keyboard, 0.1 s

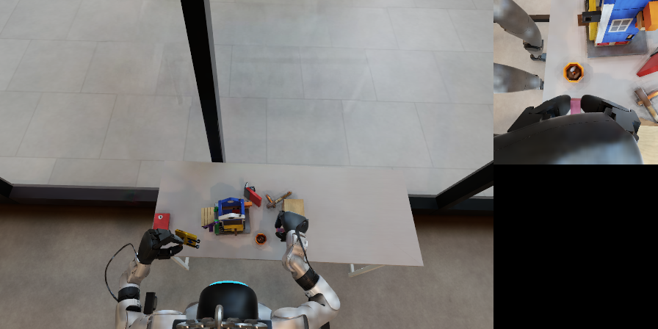R 124 1001 256, -43 90 -7, -2 7 100, 11, tips -19 80 126, -19 96 121, -51 43 53. L -189 925 193, 95 28 15, 19 -88 44, 23, tips 19 66 125, 15 91 124, 47 33 51. Camera 1110, 1 89 45, 100 -2 0

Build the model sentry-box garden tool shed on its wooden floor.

R> x11 L> d3 r1 s2 i2 e3 j3 x23
